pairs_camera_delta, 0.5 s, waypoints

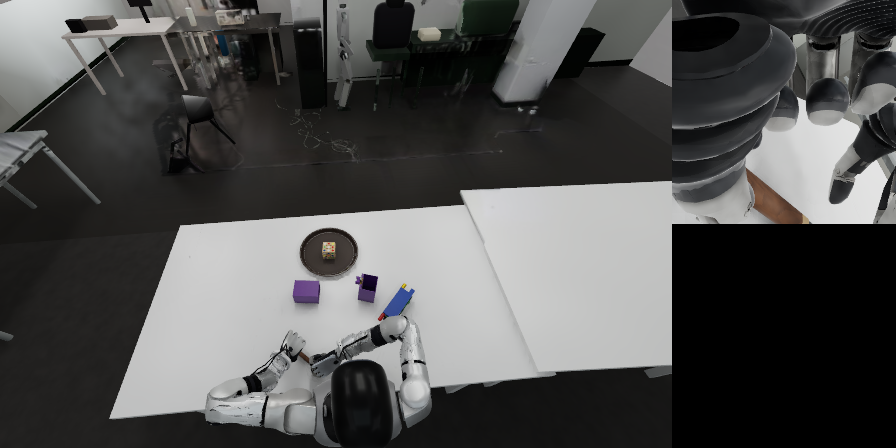R -69 479 947, -55 14 82, 59 -63 51, 28, tips -7 -80 131, -8 -121 131, 4 -79 86, 19 -84 84, 33 -87 74. L -148 445 971, -21 50 84, 56 -64 52, 28, tips -12 76 135, -14 117 134, -1 79 85, 14 83 83, 28 83 77. Camera 1062, -2 -64 -77

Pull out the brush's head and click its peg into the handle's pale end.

R: position x=-13 y=+4 z=+0 rotation rx=+0.9 ry=-2.0 rz=-0.6 grip=-2 thumb thumb_x=+0 thumb_y=+0 thumb_z=+0 index index_x=+0 index_y=+0 index_z=+0 middle middle_x=+0 middle_y=+0 middle_z=+0 ring ring_x=+0 ring_y=+0 ring_z=+0 | L: position x=+2 y=+1 z=-1 rotation rx=+0.0 ry=+0.3 rz=+0.0 grip=+4 thumb thumb_x=+0 thumb_y=+0 thumb_z=+0 index index_x=+0 index_y=-1 index_z=+0
